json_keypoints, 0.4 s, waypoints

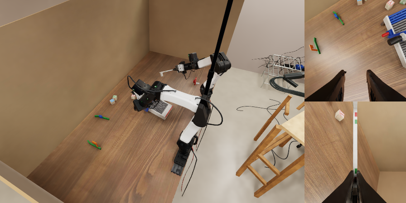R 319 -376 150, 89 9 -45, 44 -43 79, 6. L 326 236 264, 52 -11 -85, -44 -89 -15, 33. Camera -65 832 1046, 31 -62 -72, -90 -44 0
{"right": {"points": [212.6, -386.9, 203.8, 313.6, -370.0, 140.0, 325.2, -381.4, 160.7]}, "left": {"points": [264.5, 248.6, 365.9, 314.7, 212.0, 259.9, 337.9, 259.0, 267.9]}}

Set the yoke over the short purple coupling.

{"right": {"points": [211.8, -337.1, 207.7, 320.7, -314.5, 161.5, 327.6, -320.7, 179.2]}, "left": {"points": [284.8, 201.5, 385.5, 326.2, 157.8, 278.2, 361.7, 196.8, 289.6]}}
